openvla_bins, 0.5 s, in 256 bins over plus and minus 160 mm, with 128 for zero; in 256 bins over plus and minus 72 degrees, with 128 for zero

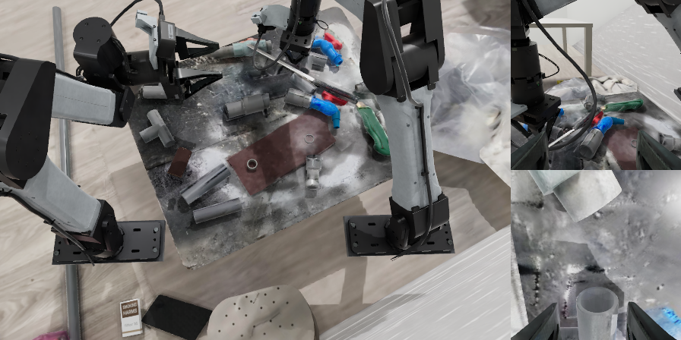R 96 -276 836, -1 32 95, 30 -90 31, 43. L -75 -193 633, 99 -12 6, 14 93 -33, 59. Camera 731, 2 -31 -95

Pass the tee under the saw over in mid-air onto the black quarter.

128 128 130 128 128 128 0 128 128 128 128 128 128 153
